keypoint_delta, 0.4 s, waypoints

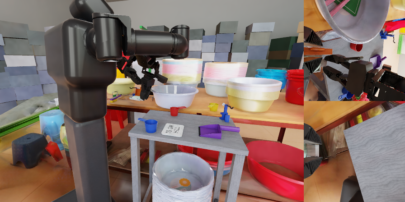R -51 262 981, -21 97 15, -57 0 -82, 24. L -91 175 1081, 60 58 -55, -55 -19 -81, 20. Camera 360, 0 28 96, 100 0 0

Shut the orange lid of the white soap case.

R500500500486500480514500520 L503512511502489495498490487
